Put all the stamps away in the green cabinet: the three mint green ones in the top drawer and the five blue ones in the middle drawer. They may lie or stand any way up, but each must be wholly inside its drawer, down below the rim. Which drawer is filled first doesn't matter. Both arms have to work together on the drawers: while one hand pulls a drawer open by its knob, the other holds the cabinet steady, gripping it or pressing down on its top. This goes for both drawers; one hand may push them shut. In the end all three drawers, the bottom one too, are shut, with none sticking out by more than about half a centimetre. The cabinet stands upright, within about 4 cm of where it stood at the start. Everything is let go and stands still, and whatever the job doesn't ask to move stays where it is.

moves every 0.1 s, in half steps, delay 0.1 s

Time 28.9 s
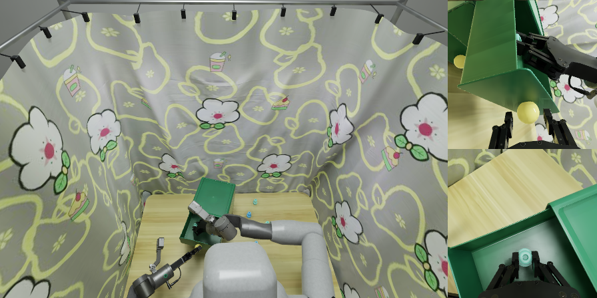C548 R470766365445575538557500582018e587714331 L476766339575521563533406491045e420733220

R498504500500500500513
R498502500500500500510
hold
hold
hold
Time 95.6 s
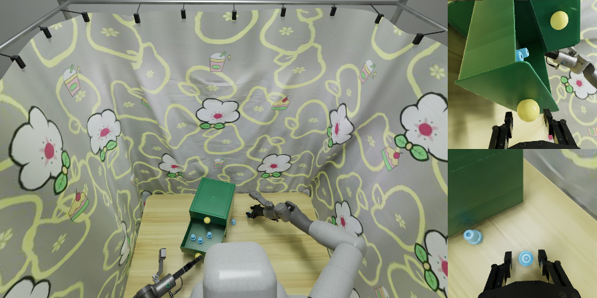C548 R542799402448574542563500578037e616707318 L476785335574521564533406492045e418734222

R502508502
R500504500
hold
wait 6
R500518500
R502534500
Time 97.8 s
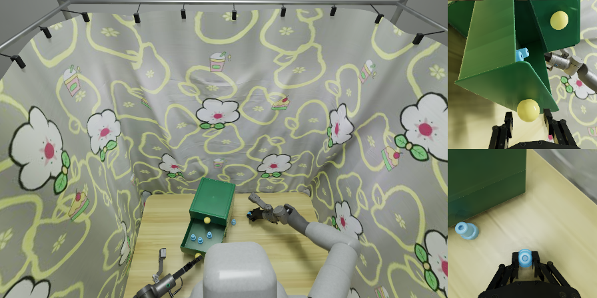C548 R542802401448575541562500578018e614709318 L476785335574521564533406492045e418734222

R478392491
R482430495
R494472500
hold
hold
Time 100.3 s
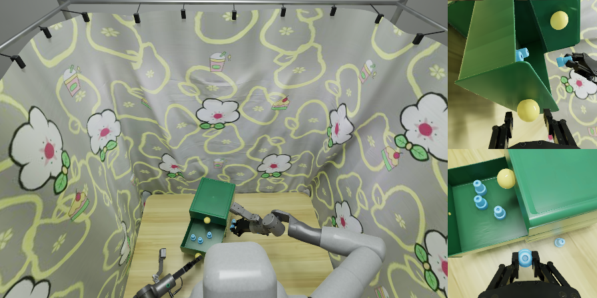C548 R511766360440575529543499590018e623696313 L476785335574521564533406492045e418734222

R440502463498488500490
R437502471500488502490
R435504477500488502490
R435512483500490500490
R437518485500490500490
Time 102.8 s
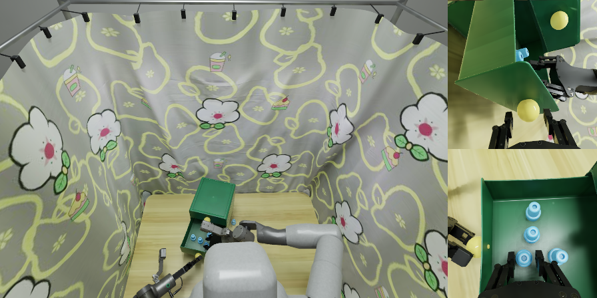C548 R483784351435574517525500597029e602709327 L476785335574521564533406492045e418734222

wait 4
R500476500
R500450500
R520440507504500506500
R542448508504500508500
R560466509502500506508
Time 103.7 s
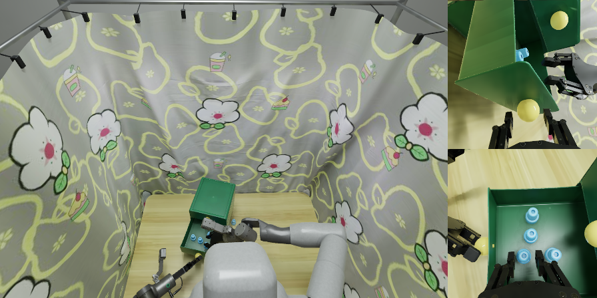C548 R487775350433573517525500597029e607705324 L476785335574521564533406492045e418734222

R562472509502500508508
R569486511502502506505
R569492513502502506500
R567502517502500506500
R565510523502502506500
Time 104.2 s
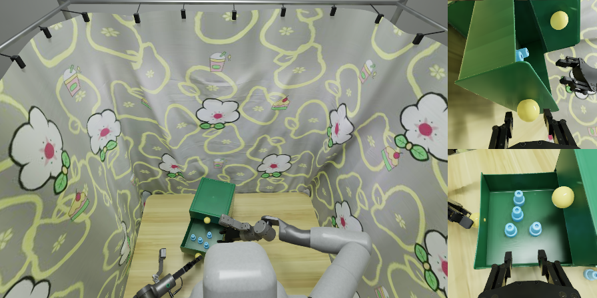C548 R504771354428567518524500597037e621700314 L476785335574521564533406492045e418734222

R562520533500502506500
R556526538500502506500
R546532548502502506500
R536536550502502506500
R528538555500502506500
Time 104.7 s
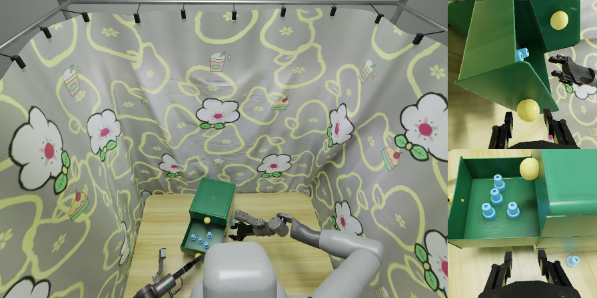C548 R515777364424562520525499597037e625700310 L476785335574521564533406492045e418734222

R522538555500500506500
R519538557502502504500
R515540557502502504500
R508540556500500506500
R506540556500500506500
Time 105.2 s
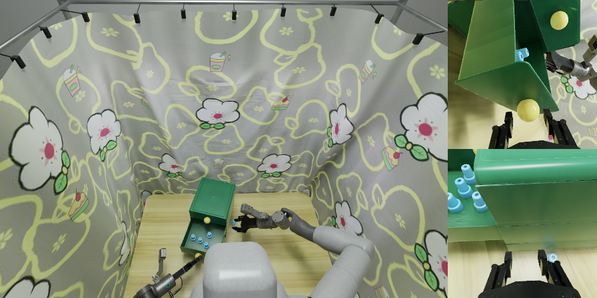C548 R519786378421557520525500597037e619705315 L476785335574521564533406492045e418734222

R504524534
R501522528
R497524532502500504500
R495526532
R499518518
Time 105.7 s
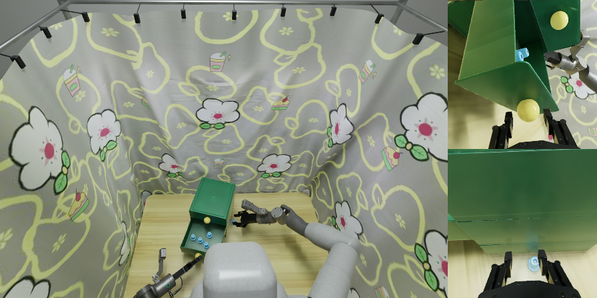C548 R519793387419555521525500597037e612711319 L476785335574521564533406492045e418734222

R499514512500502502500
R498516510
R496518506
R496514506
R498512506500500502500
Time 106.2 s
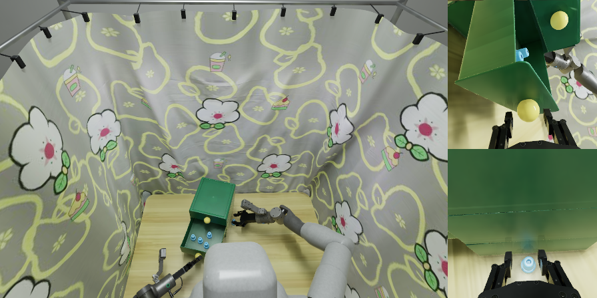C548 R518798389419554521525500597037e608714321 L476785335574521564533406492045e418734222

R498512506
R498512506
R496510504500500502500
R498504502
hold
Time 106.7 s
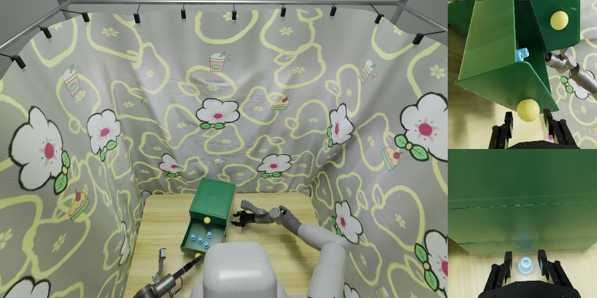C548 R518800390418554522525500597037e605716321 L476785335574521564533406492045e418734222

hold
hold
R500514502
R500532504
R500536500
R500532500
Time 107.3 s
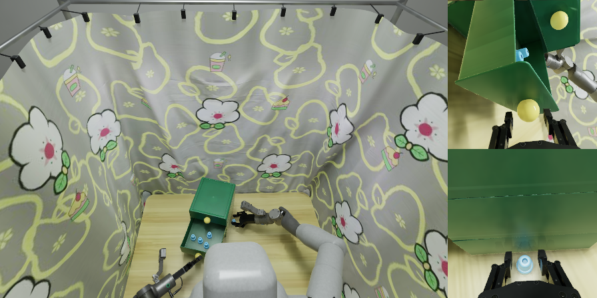C548 R518804391418553522525500597037e603719321 L476785335574521564533406492045e418734222

R500518500500500500463
R500508498500500500463
R500500500500500500477
R500500500500500500483
R500500500500500500483
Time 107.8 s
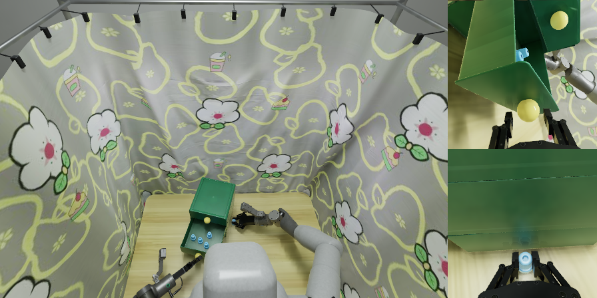C548 R518807391418553522525500597018e603719321 L476785335574521564533406492046e418734222

R500500500500500500483
R504468498
R506436498
R522408499
R534396494
R524434499
R506474502
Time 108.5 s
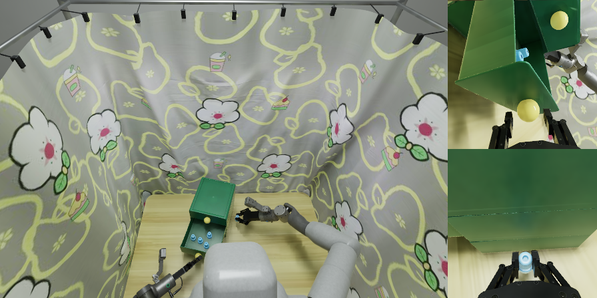C548 R523788390418553522526499597018e613710319 L476785335574521564533406492046e418734222

hold
hold
hold
R495482476498500498490
R488466452498500496490
R479446429500498492490
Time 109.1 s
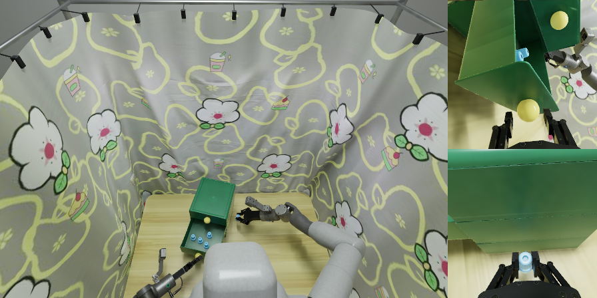C548 R521784383420556522526500597018e618705315 L476785335574521564533406492046e418734222

R476436413498498490490
R470430411498496492490
R468436417498498490490
R465446433498498490490
R464452446500498492490
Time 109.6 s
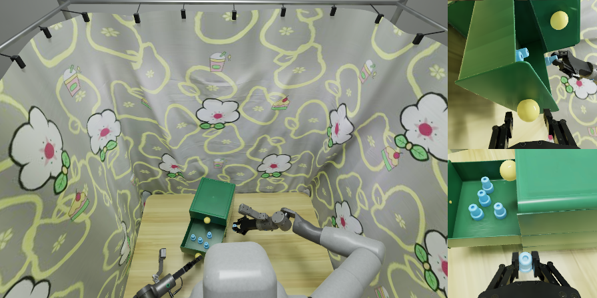C548 R514770363426564519526501597018e625698311 L476785335574521564533406492046e418734222

R456464458500498492490
R448472462498498490490
R439482471500498490490
R433490477500498490490
R433508485498498490490
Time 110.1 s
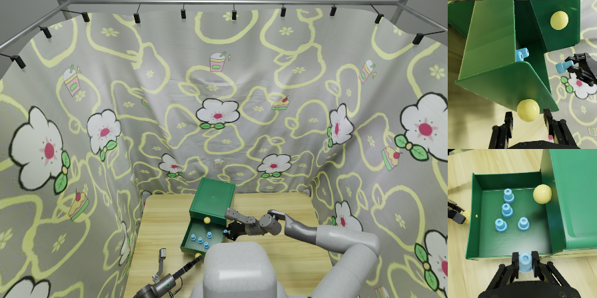C548 R502766356432571518526500597018e620697316 L476785335574521564533406492046e418734222

R434518493498496492490
R456536500498498492490
R474542501500500492490
R486542501498500494490
R492524498
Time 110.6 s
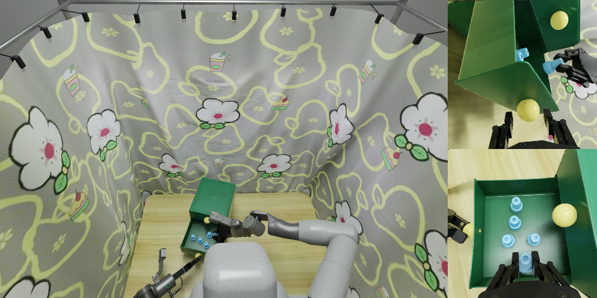C548 R492773355436576516525500597018e610700324 L476785335574521564533406492046e418734222

R498520502
R498522500
R500524498500500498490
R500520498
R500516500
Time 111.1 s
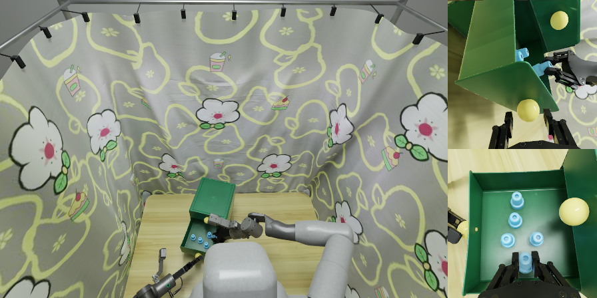C548 R492779355437576516525500597018e608703325 L476785335574521564533406492046e418734222

R500516500
R498516500
R498514500
R498508500500500498514
R500504500500500498513
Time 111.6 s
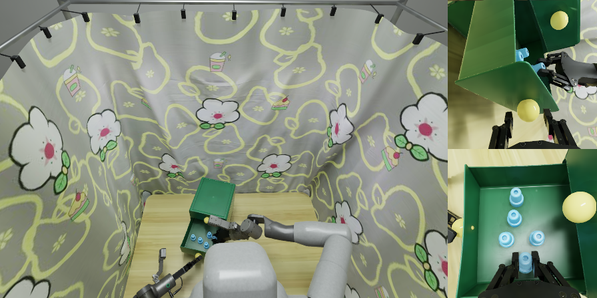C548 R492781355438576516525500597019e607704325 L476785335574521564533406492046e418734222

R500502500500500500510
hold
hold
hold
R500476500
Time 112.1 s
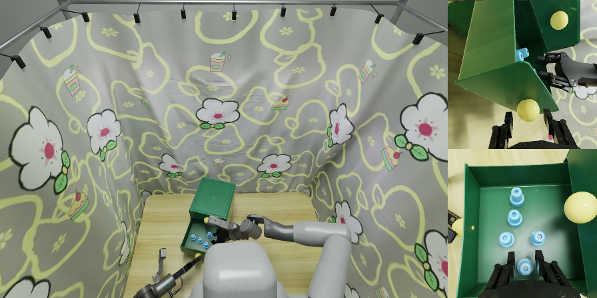C548 R492781355438576516525500597029e608703325 L476785335574521564533406492046e418734222

R500450500
R520440497
R542450490
R555464486500500500516 L503500516
R559472483500500500516 L507500532
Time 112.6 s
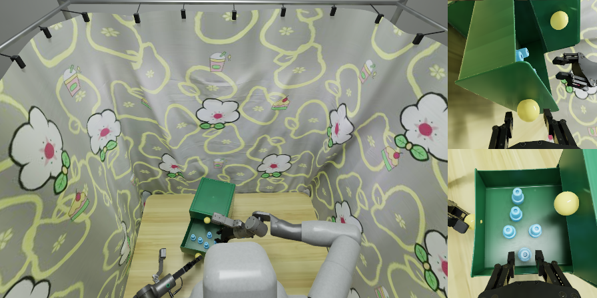C548 R499770353437576515524501597035e615698320 L476785335574521564534406492046e418735224

R565480485500500500509 L514498547
R565482485 L517498557
R565482487 L517496563
R565484487 L517496563
R559488487 L517496563
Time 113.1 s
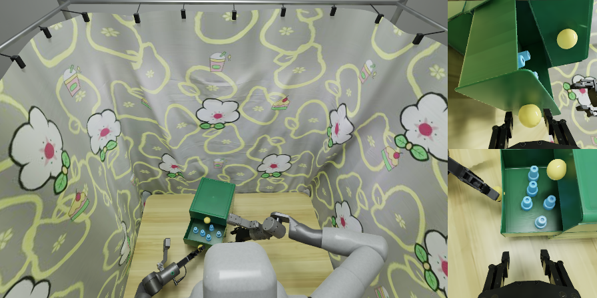C548 R516766349437577515524501597044e627692309 L480786349574521564534406492046e420743233

R554488490 L517496563
R528492493 L517496563
R508496500 L517496559
L512496538
L509498530
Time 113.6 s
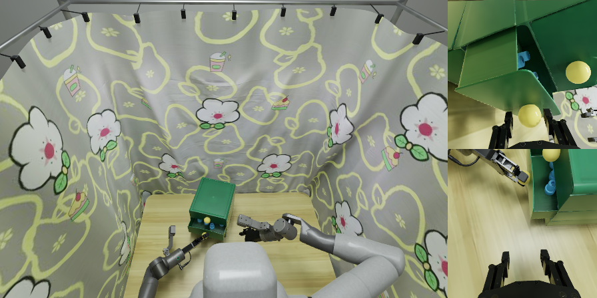C548 R523765347437577515525501597044e632690301 L483785363574521564534406492046e423750244

L509502532
L509498532
L507498526
L507498516
L505498514
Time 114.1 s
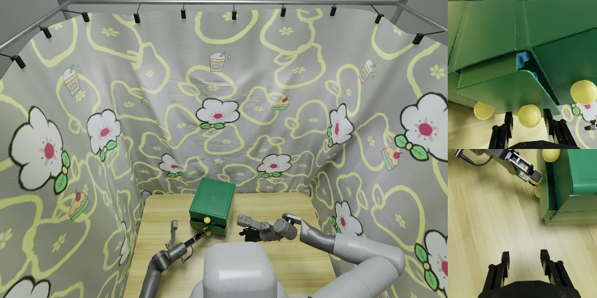C548 R523765348437576515524501597044e632690301 L485785369574521564534406492046e424752250

L507500514
L505500514
L505500512
L505500512
L507500512
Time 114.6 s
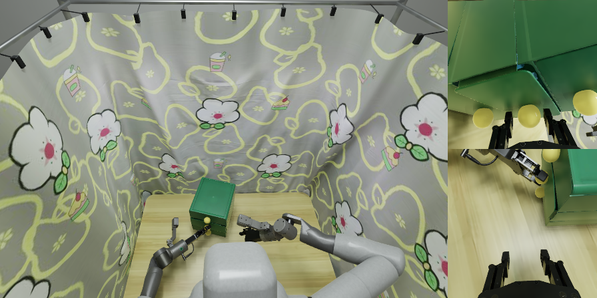C548 R523765348437576515524500597044e632690301 L485785372574521564534406492046e425753253

L504500508
L504500504
hold
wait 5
L491498484
L483496467
